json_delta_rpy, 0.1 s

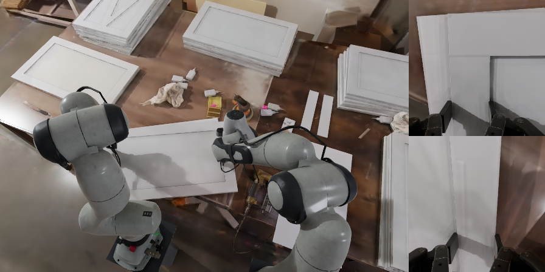R 440 41 37, -16 -8 -98, 45 -89 0, 52. L 283 637 37, 0 0 -100, 45 -89 0, 52. Camera -43 -15 1203, 44 17 -88, 36 -93 0

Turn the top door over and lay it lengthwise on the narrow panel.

{"right": {"position": {"x": -1.5, "y": 1.3, "z": 5.7}, "rotation": {"roll": 0.0, "pitch": -0.5, "yaw": -0.6}, "grip": 0.13}, "left": {"position": {"x": 4.6, "y": 2.6, "z": 6.0}, "rotation": {"roll": 0.3, "pitch": -0.3, "yaw": -0.6}, "grip": 0.12}}
